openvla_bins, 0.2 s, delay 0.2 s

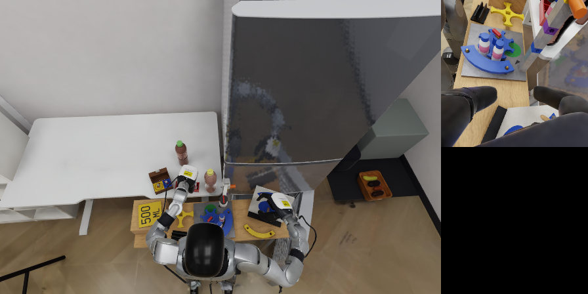R 192 288 1182, -75 21 63, -3 -96 27, 44, tips -19 93 191, -20 150 198, -18 100 111, -38 101 108, -57 105 101. L -143 189 1286, 15 41 90, 15 -91 39, 21, tips 10 102 189, 12 139 193, 12 102 112, 31 108 109, 50 113 101. Camera 1278, 2 -53 -85

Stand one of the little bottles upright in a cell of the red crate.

128 128 128 128 128 128 124 128 128 128 128 128 128 128 128 128 128 128 128 128 128 128 129 128 128 128 128 128 0 128 128 128 128 128 128 128 128 128 128 128 128 128 128 128
